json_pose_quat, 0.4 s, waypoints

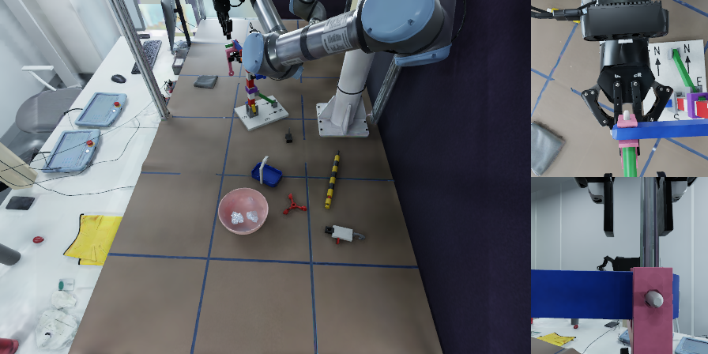R 596 -132 281, 87 49 1, 49 -87 1, 17. L 595 -131 399, -3 -3 -100, -48 88 -1, 39. Camera 360 1117 1016, 3 -58 -82, -100 -4 -2
{"right": {"position": [0.596, -0.132, 0.281], "rotation": [0.176, -0.679, -0.180, -0.689], "gripper": 0.017}, "left": {"position": [0.595, -0.131, 0.399], "rotation": [0.016, 0.247, -0.969, 0.012], "gripper": 0.039}}

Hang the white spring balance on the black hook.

{"right": {"rotation": [0.175, -0.680, -0.180, -0.689], "gripper": 0.018}, "left": {"position": [0.593, -0.133, 0.403], "rotation": [0.016, 0.245, -0.969, 0.014]}}
